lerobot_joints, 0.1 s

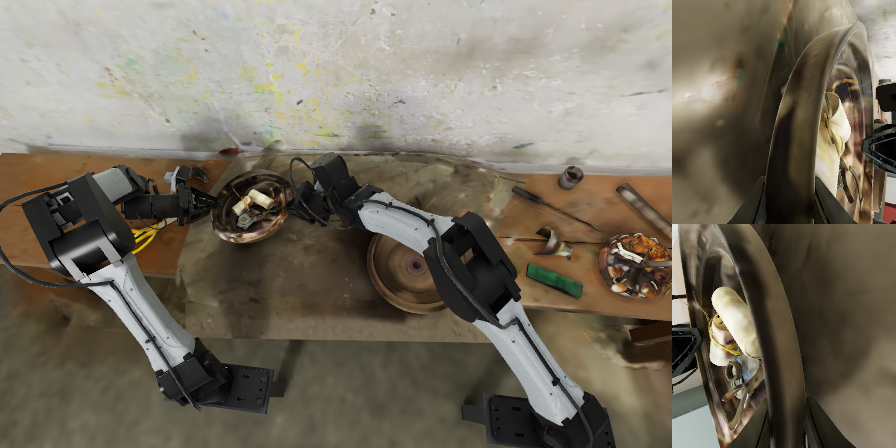R joints 47 149 117 -6 -29 70, 397 225 48, 13 83 -54, -9 -53 -84, 17. L joints 36 135 94 -65 59 28, 399 418 44, 39 -78 -49, 7 -50 86, 21. Camera 8 16 732, 46 12 -88, 11 -99 -8
{"right_j1.pos": 46.8, "right_j2.pos": 149.2, "right_j3.pos": 117.4, "right_j4.pos": -6.0, "right_j5.pos": -28.6, "right_j6.pos": 70.3, "right_grip.pos": 17, "left_j1.pos": 35.9, "left_j2.pos": 135.0, "left_j3.pos": 93.9, "left_j4.pos": -64.9, "left_j5.pos": 59.3, "left_j6.pos": 27.6, "left_grip.pos": 21}

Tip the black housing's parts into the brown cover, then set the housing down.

{"right_j1.pos": 46.9, "right_j2.pos": 146.2, "right_j3.pos": 117.4, "right_j4.pos": -6.6, "right_j5.pos": -27.2, "right_j6.pos": 68.3, "right_grip.pos": 0, "left_j1.pos": 35.9, "left_j2.pos": 132.0, "left_j3.pos": 95.1, "left_j4.pos": -67.3, "left_j5.pos": 61.6, "left_j6.pos": 28.6, "left_grip.pos": 0}
